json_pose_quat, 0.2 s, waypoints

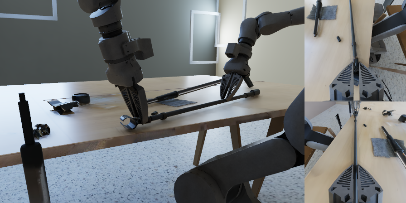R 406 -232 27, 2 57 -82, 100 -4 0, 14. L 423 236 26, -2 -37 -93, -99 13 -3, 18. Camera -95 773 206, 65 -74 -18, -75 -66 0
{"right": {"position": [0.406, -0.232, 0.027], "rotation": [0.208, -0.687, -0.663, -0.214], "gripper": 0.014}, "left": {"position": [0.423, 0.236, 0.026], "rotation": [0.132, 0.645, -0.740, 0.135], "gripper": 0.018}}

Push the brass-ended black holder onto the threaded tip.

{"right": {"position": [0.407, -0.231, 0.025], "gripper": 0.036}, "left": {"position": [0.422, 0.236, 0.022], "rotation": [0.133, 0.643, -0.742, 0.134], "gripper": 0.000}}
